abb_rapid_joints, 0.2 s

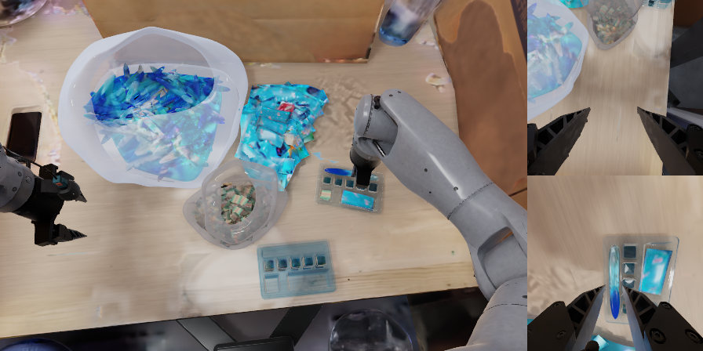R joints -48 -44 35 -77 158 -40 -74, 448 -286 42, 5 -2 -100, -95 29 -6, 24. L joints -49 -45 88 -105 -59 3 -38, 349 293 163, 2 -23 -97, -100 -9 1, 70. Camera 94 -31 848, 41 -4 -91, -10 -99 0
T_ROB_R: MoveAbsJ [-48.3,-44.1,35.2,-77.5,158.3,-40.3,-74.2], vmax, fine, tool0;
T_ROB_R: g_MoveTo 23.5;
T_ROB_L: MoveAbsJ [-48.8,-45.0,88.4,-104.7,-58.6,3.4,-37.6], vmax, fine, tool0;
T_ROB_L: g_MoveTo 69.7;

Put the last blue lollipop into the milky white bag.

T_ROB_R: MoveAbsJ [-48.8,-44.3,35.4,-77.2,158.4,-40.2,-73.6], vmax, fine, tool0;
T_ROB_R: g_MoveTo 22.9;
T_ROB_L: g_MoveTo 70.4;
